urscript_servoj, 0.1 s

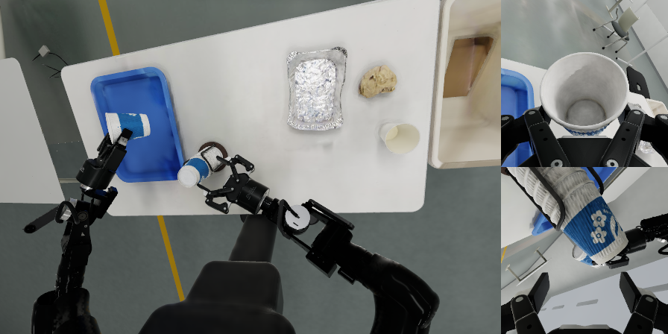R joints 35 -12 1 76 91 18 -11, 310 90 198, 39 90 -20, -65 42 63, 85. L joints -6 40 -62 -84 -92 19 13, 432 298 218, 78 -50 -37, -17 -74 65, 71. Camera 502 -159 753, -30 22 -93, -6 -97 -22
servoj([0.6117, -0.2089, 0.0122, 1.3201, 1.5874, 0.3166, -0.1997]) # right
rq_move(9) # right
servoj([-0.1090, 0.6973, -1.0759, -1.4670, -1.6024, 0.3356, 0.2347]) # left
rq_move(51) # left

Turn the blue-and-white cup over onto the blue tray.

servoj([0.7760, -0.1309, -0.2649, 1.2273, 1.1783, 0.1834, 0.0571]) # right
rq_move(8) # right
servoj([-0.3689, 0.6400, -0.8740, -1.0301, -1.1365, 0.2172, 0.3208]) # left
rq_move(57) # left
